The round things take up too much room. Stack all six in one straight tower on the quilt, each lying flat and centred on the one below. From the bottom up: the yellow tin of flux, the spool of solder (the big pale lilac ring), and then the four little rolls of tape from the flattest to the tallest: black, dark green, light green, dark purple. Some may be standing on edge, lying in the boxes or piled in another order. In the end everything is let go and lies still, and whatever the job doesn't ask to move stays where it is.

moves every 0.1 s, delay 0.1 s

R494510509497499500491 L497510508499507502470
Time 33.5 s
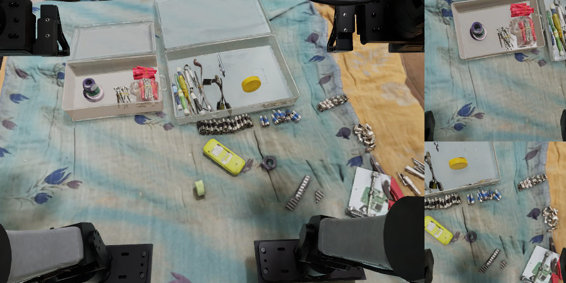C560 R561575341498589546600500504098 L434575336497589546600503501098

R488521518495498500491 L494521516497513503470
R489521518495498500495 L495520517497513503484
R488526521494498500500 L494520520498514503500
R488525523495499500500 L495517520500516503500
R484530527494498500500 L494520521500518503500
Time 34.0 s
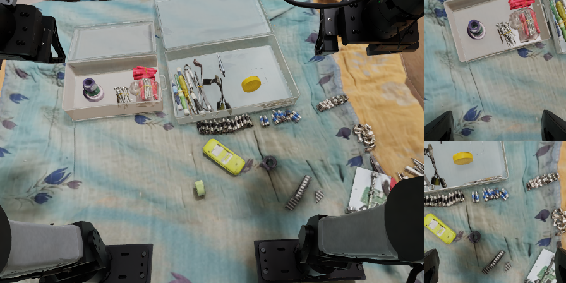C560 R555583348494592539600502509090 L431583341500591542599507486069

R488524521495499500500 L496516517500514502500
R489524522495499499500 L497517517499515502500
R487525523495499499500 L497516518500515503500
R483530527494497498500 L496520520499517503500
R487524522495498499500 L496517516499514502500
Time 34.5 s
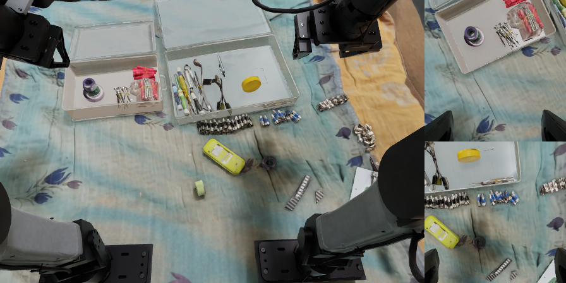C560 R550594356493595530599503513090 L430589347502592539595510471069

R487522523496498498500 L496518516499515502500
R487521525497498498500 L496519517499515502500
R483525529496497498500 L496522519498517502500
R486521523496498498500 L497519515498514501500
R487521523496498498500 L496518515499514501500
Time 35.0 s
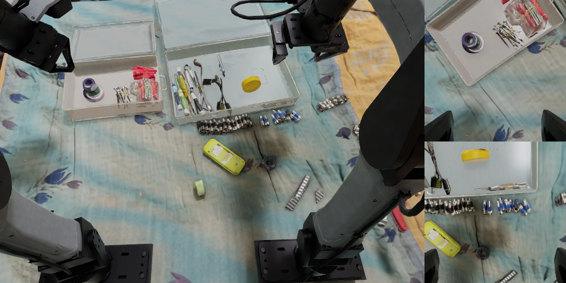C560 R544606365493598521598503517090 L427598353505594534588512454069

R486520524496498498500 L496516517500515502500
R483525528495497498500 L495519519499517502500
R486522521495498498500 L496516517499514501500
R486524519494498497500 L496513518500515502500
R485523520494497497500 L495511519501515502500
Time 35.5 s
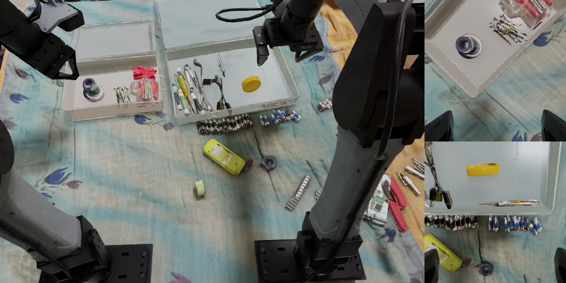C560 R539615375494599515598503521090 L425606358507595529579512440069

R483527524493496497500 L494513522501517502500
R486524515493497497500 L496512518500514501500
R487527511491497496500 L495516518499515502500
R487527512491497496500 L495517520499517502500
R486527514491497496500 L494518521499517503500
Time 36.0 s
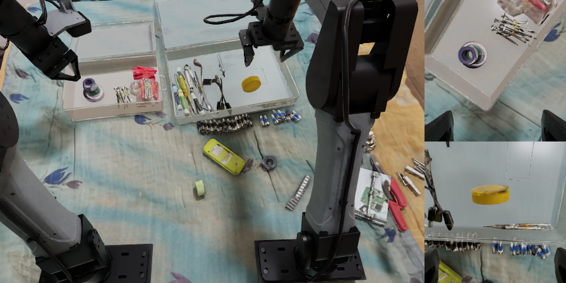C560 R533624384495599510597502524090 L423612364508596526568513428069

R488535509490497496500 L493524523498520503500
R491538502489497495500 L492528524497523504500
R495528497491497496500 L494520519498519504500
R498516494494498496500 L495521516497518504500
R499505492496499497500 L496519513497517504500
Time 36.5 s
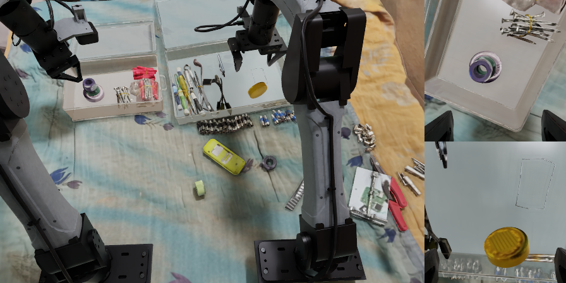C560 R530636390497600503596502527090 L420623373509597521549514414069

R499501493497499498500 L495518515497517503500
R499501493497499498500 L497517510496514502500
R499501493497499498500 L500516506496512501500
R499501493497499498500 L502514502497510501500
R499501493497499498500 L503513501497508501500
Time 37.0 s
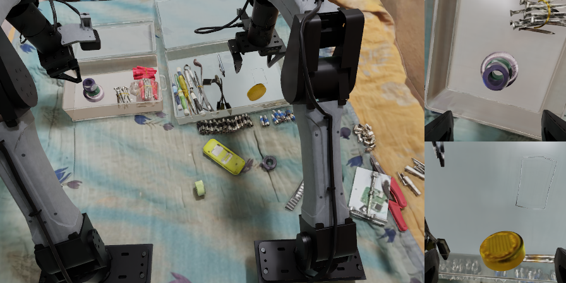C560 R530636390498600503596502527090 L417628378508598519538514408069

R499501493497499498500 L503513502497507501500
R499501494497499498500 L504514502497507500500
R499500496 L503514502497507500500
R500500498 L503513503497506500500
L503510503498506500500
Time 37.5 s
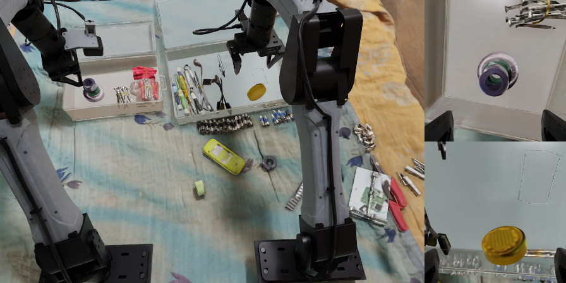C560 R529635388499600501596500528090 L417633378508598516531513406069

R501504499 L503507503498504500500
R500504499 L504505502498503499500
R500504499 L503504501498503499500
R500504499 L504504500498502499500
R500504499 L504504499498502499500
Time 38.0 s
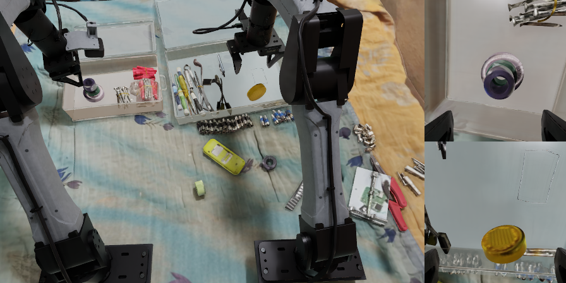C560 R529635388499600501596500528090 L417633379507598517530514406069

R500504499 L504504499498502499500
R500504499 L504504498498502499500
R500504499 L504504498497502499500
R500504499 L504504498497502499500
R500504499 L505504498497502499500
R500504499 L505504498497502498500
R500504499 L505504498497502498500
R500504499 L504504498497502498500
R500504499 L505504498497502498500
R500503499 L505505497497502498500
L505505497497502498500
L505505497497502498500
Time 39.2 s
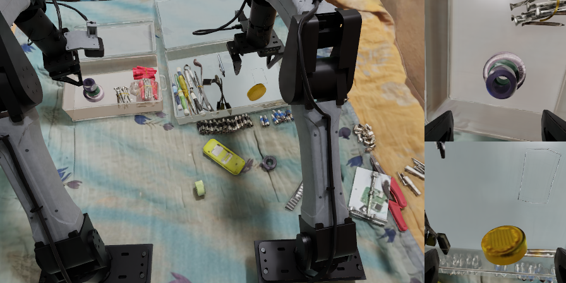C560 R529636388500600500596500528090 L417633380507598517529515405069

L505505497497502498500
L505505497497502498500
L506512498497502498500
L506519500497501498500
L506517500
L505518501
L505519500
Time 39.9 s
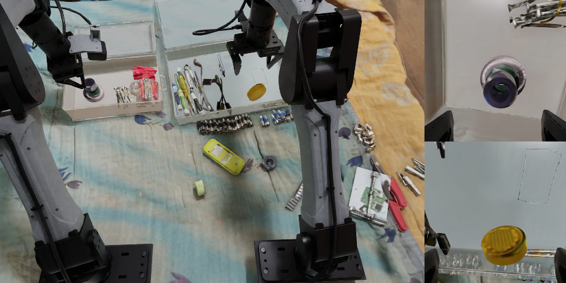C560 R529636388500600500596500528090 L418637380507598516528513405069

L505520500
L505520500
L504515500
L504513500
L504513499
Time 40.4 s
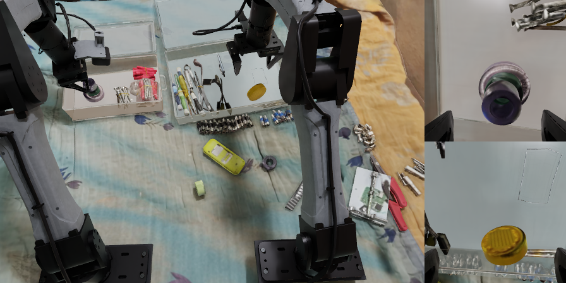C560 R529636388500600500596500528090 L418641381507598516527513405069

L504515498
L505517498
L504515497
L504511497
L504508497
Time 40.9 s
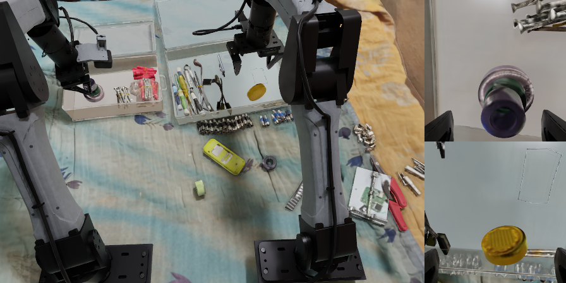C560 R529636388500600500596500528090 L418644382507598516527513405069

L504507497
L504507497
L504507496
L504507496
L504507496
L504507496
L504507496
L504507496
L504507496
L503506496
L503504497
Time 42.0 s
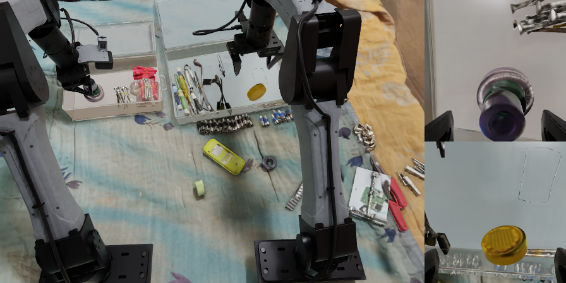C560 R529636388500600500596500528090 L419645381508599515527512405069

L502502499
hold
hold
L501500500500500499460
L501500500500500499460
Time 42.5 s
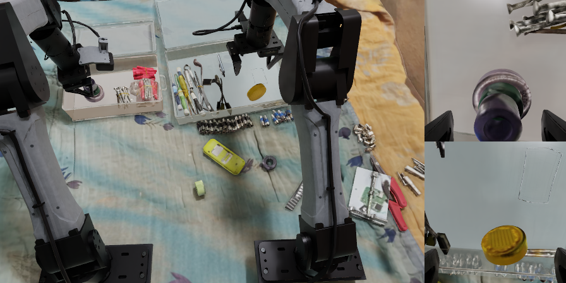C560 R529636388500600500596500528090 L419645381508599515528512405040

L501500500500500499460
L501500500500500499469
L501500500500500499470
L501500500500500499470
L501500500500500499470
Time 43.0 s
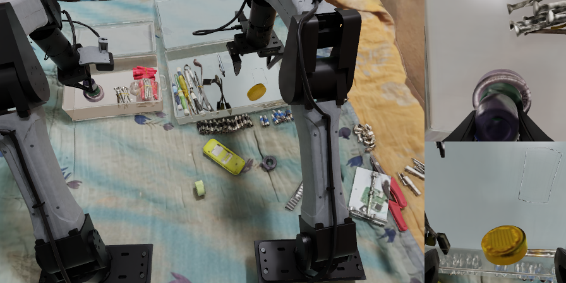C560 R529636388500600500596500528090 L419645381508599515528512405031

L501489500
L501479499
L502464493500501501490
L504452489
L509452476500502502490
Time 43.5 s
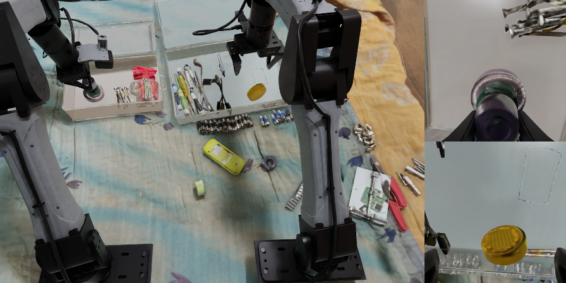C560 R529636388500600500596500528090 L420643379510599511528508404031

L512450468502502502490
L511457467502502503490
L512470463502503503490
L512481463501503503490
L510486467501503503490
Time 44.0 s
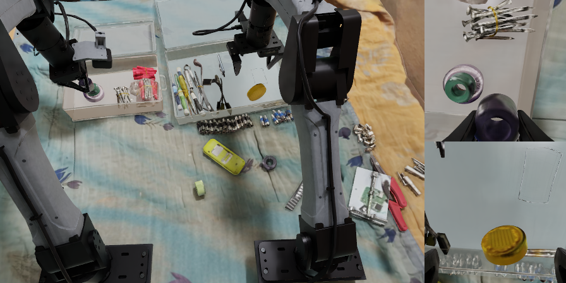C560 R529636388500600500596500528090 L427633363511599507526504404030

L509484471504503504490
L509484471505503505490
L509485468505503505490
L509488468505503505490
L508494468505503505490
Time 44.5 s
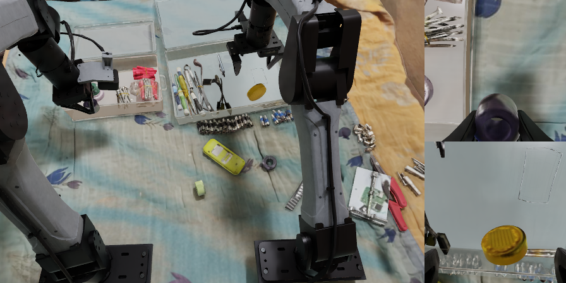C560 R529636388500600500596500528090 L432632350511599506524503403030

L507497469504503505490
L505506477504503505490
L501510486504502505490
L499514492504502505490
L497511496505502506490
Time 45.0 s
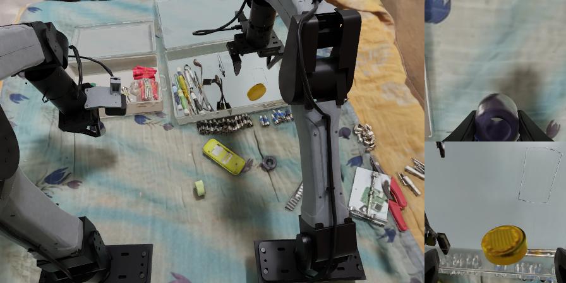C560 R529636388500600500596500528090 L437639337511599503521501402030

L496507501506502506490
L494504505506502505490
L493501507506501505490
L493501507505501505490
L494503504504501504490
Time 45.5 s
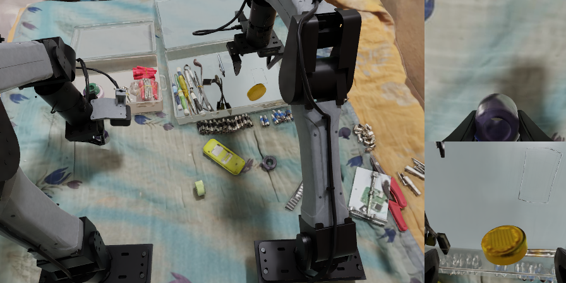C560 R529636388500600500596500528090 L437643337510599506521504402030

L494505502503501504490
L495506501502501504490
L495505501501501504490
L495502502501501504490
L495500501501501504490
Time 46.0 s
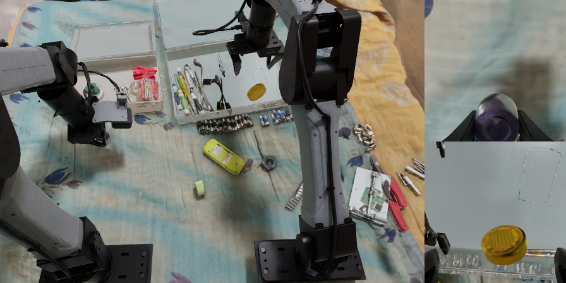C560 R529636388500600500596500528090 L437646338510599507521505402030

L495498501501501504490
L495498500501501503490
L495498500501501503490
L495498500501501503490
L495498500501501503490
L495498500501501503490
L495498500501501503490
L496498499501501503490
L497498499
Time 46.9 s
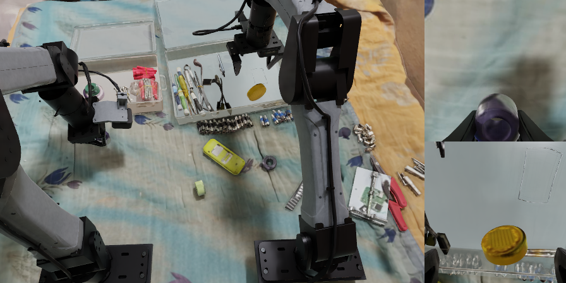C560 R529636388500600500596500528090 L436646338508599507520505402030

L498498500
L498497501
L498496502
L498496501
L499496501
R506505491496495499500 L499502501
R512509482492490497500 L499507501
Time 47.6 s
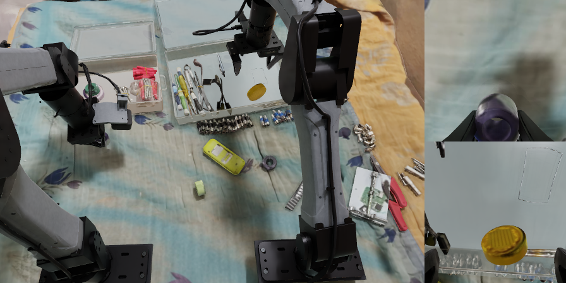C560 R530638386500600497596501529090 L436647338507599507520505402030

R513517482490487497500 L499512501
R512516489492486497500 L499513502
R509516495493487497500 L498513503
R508520495493489497500 L498510503
R507516497494492498500 L498506503
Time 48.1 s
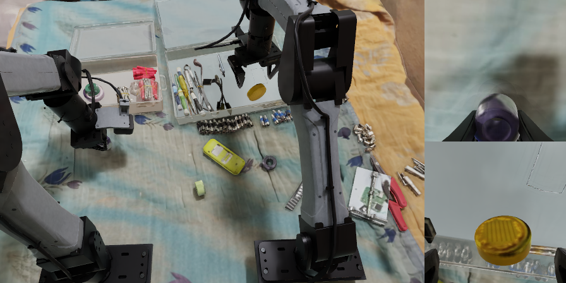C560 R532645381505599487591501541090 L436651338507599507520506402030

R506510499497494499500 L499505502
R505506501499496499500 L499505502
R504506502499497500500 L499506500
R504509502499497500500 L499506500
R504512501499497500500 L499506500
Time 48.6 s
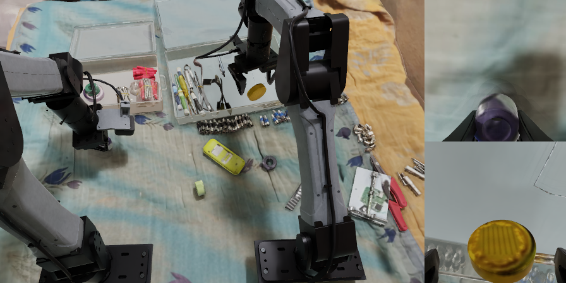C560 R533647381506599485590501544090 L436653338507599508520506402030

R504513502 L499505500
R504510502 L499504500
R503507503 L499502500
R503505502
R503505501
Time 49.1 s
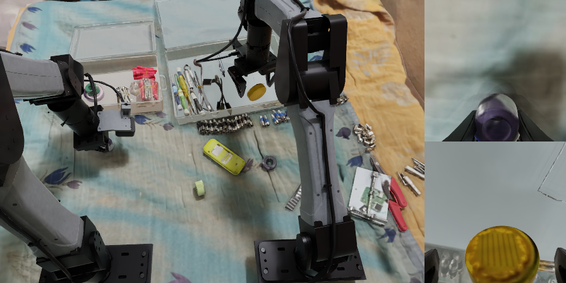C560 R533649381507599485589501545090 L436653338507599508520507402030

R504505501
R503504502
R503503502
R503503502
R503503502
R503503502
R503503502
R503503502
R503503502
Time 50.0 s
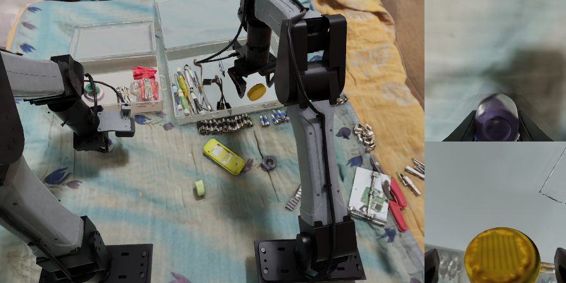C560 R533650381507599484589501546090 L436654338507599508519507402030

R502501502
hold
hold
hold
hold
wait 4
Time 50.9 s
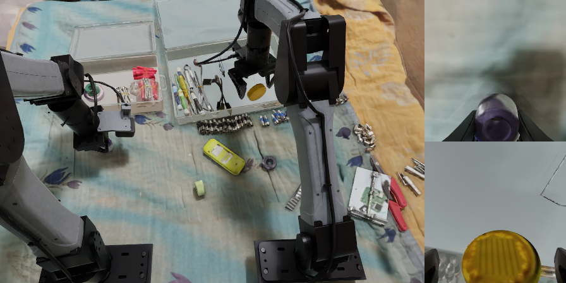C560 R533650381507598484588501547090 L436654338507599508519507402030

hold
hold
hold
hold
R499500500500500500460 L500500500500500500532
R500500499500500500460 L500500500500500500532
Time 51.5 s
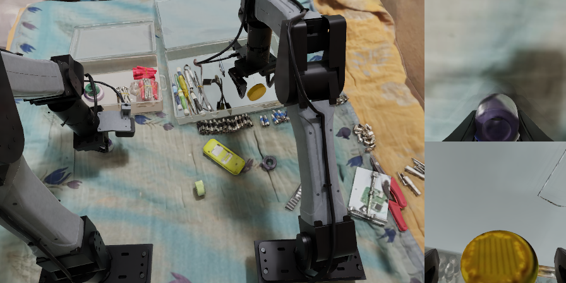C560 R533650381507599485588501547063 L436654338507599508519507402047

R500500499500500500460 L500500500500500500527
R499500499500500500460
R499500499500500500460
R500500499500500500460
hold
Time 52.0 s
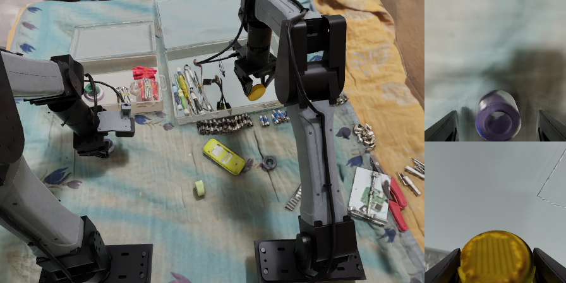C560 R533650381507599485588501547055 L436654338507599508519506402061

R499489499501500499490 L500489500
R500477499502500498490 L500477500
R497461498509499495490 L499459501
R494447496516499492490 L497441505503499500500
R486446491519499492490 L494437512504498500512
R476447494524500493490 L493443513502498499512
R472458497523501495490 L492454511500498498506
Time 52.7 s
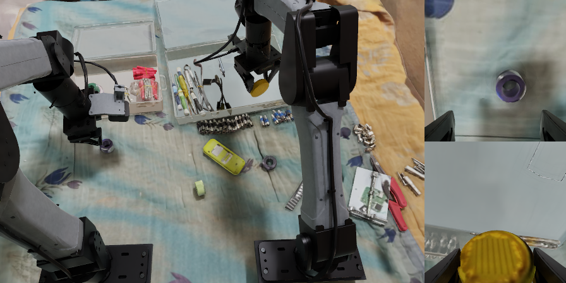C560 R531638378515599497587488549055 L435637343506599512520510402072

R472472495522502496490 L489468516498498498500
R471480494523503497490 L488479523498498497500
R472483492523504498490 L487486528498498497500
R469481494525504500490 L486491531499498497500
R467480497527505502490 L486491534500498497500
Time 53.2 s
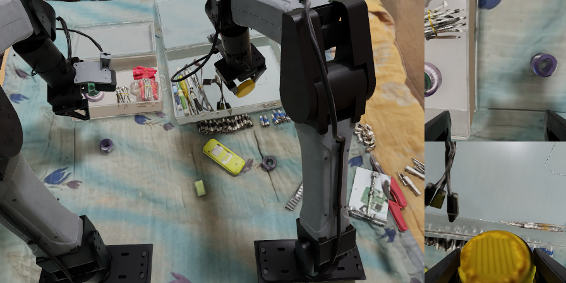C560 R521635371521597515584474547055 L428629354505599511523510403072

R468481498527505502490 L487493535501498497500
R466481497527505504490 L486496536501498497500
R465482495528506505490 L486498536501498497500
R469481496526506506490 L488498532501499497500
R468480496527506508490 L489506530501499497500
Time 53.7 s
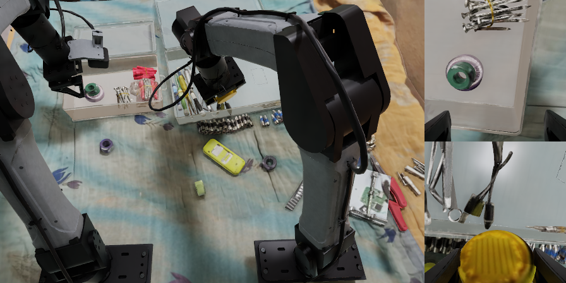C560 R507635364521590539584463539055 L421629371505599513525512404072

R466480496528507510490 L490512528501498496500
R470480497526507510490 L492513525501498496500
R465479495527507513490 L495520517501498497500
R463478494528507515490 L499525510501498497500
R471478496524506513490 L501518507502498498500
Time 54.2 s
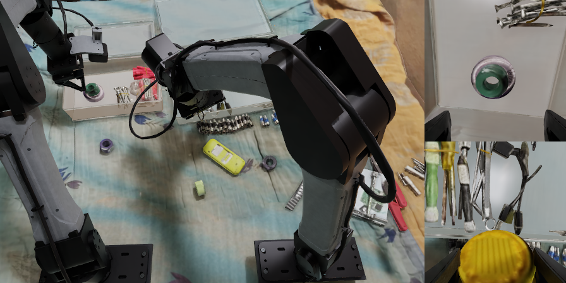C560 R496636359518581556587461529055 L418637378507599513526511404072

R467477494525507516490 L501512506502499498500
R465477494527508518490 L501506505502498498500
R473478495523507516490 L501501504502499498500
R469481492523506519490 L502501502501499497500
R467484493524507522490 L502501501501499497500
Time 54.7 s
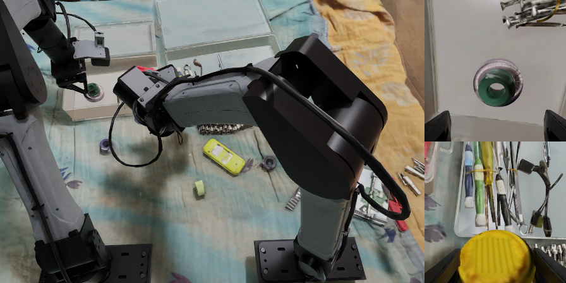C560 R484635354510570571592466521055 L418639379506599514526512404072

R476485495520507518490 L502501501501499497500
R473492494520506520490 L502501501501498497500
R476502496520507521490 L502501501
R481514495519506520490 L502501500
R484517496517505520490
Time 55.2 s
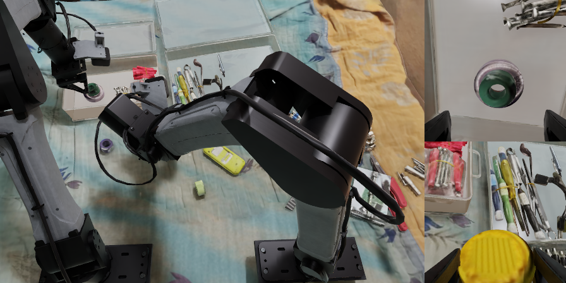C560 R475641349502556583597479512055 L418640380507599514526512404072

R488503501514505519490
R490496504514505520490
R490494504514504519490
R493499502512504517490
R495502500510503514490
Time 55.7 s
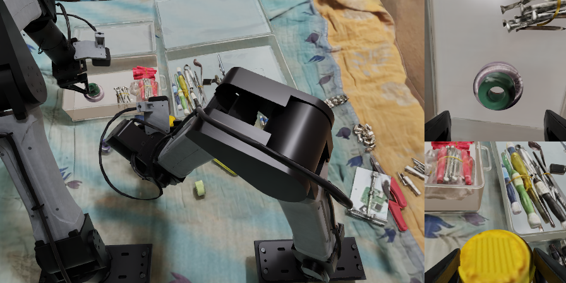C560 R474646350498548588599490508055 L419640380508599514526512404072

R495498500509503513490
R495495500508502512490
R496496499508502511490
R497497498507502510490
R498499498507502510490
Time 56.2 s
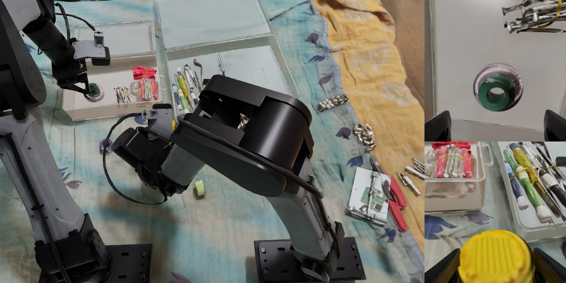C560 R473650351495543590600497507055 L419640380509598515528512405072

R498496498506502508490
R498492498505502508490
R498490498505502507490
R498490498504502506490
R499491497504502506490
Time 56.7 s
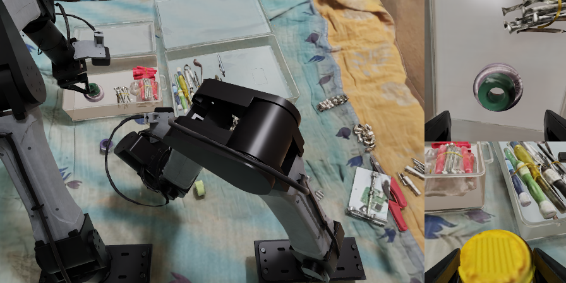C560 R473650351494541591600499507055 L419640380509598515528512405072

R499491497504502505490
R499491497504501505490
R499492497503501505490
R499492497503501505490
R499492497503501505490
R499492497503501505490
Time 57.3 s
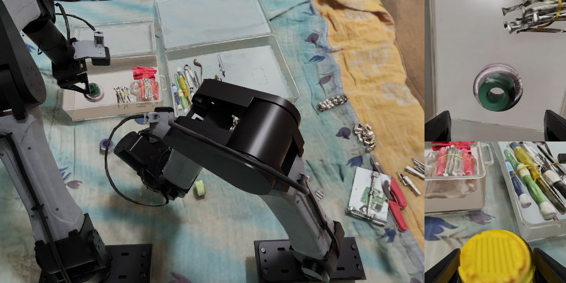C560 R473650351494541591600500506055 L419640380509598515528512405072

R499492497503501505490
R499492497503501505490
R499492497503501505490
R499492497503501504490
R499492499503501504490
R499493500502501503490
R500494501502501502490
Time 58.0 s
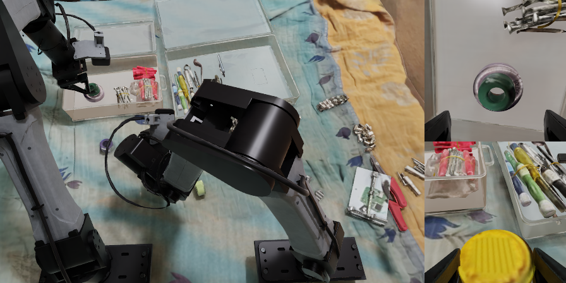C560 R472650350493539592600502506055 L419640380509598515528512405072

R500494501
R500495500
R500495500
R500496500
R500496500
R500496500
R500496500
R500496500
R499496500
R499496500
R499496500
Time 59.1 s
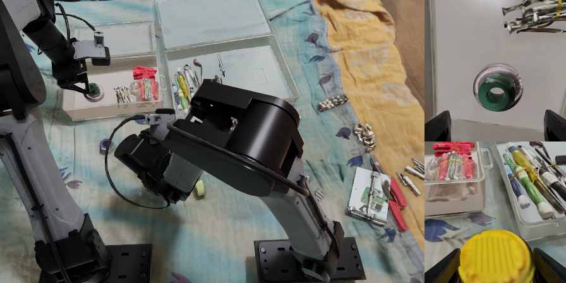C560 R473649350494538592600502506055 L419640380509598515528512405072

R499496500
R499501500 L500508501
R499505500 L500515502
R499508500 L501519503
R500512500 L501519504
R501515500 L501519505
R502515500 L502520504
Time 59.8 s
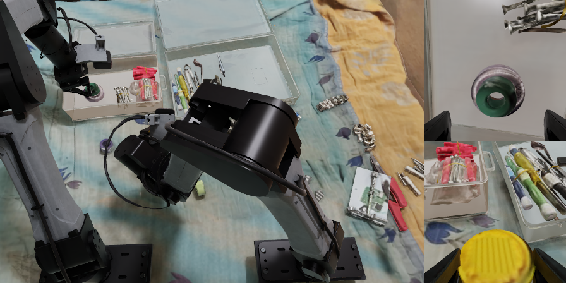C560 R472650350493537593600504506055 L419643380509598516528513405072

R501513500 L502521503
R501512500 L502522501
R501514500 L502519500
R501516500 L502515500
R501514500 L502513500
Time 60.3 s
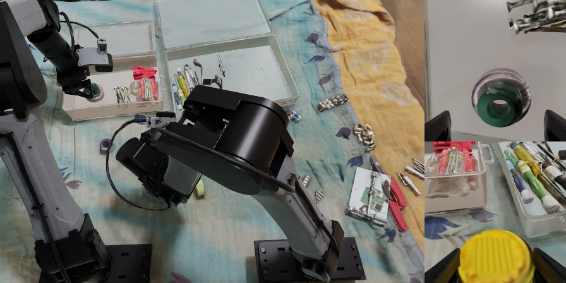C560 R472652350493537593600504506055 L418646381508598517528514405073

R501511500 L502512500
R500507500 L502512500
R500506500 L502512499
R500507500 L502512499
R500507500 L502512499
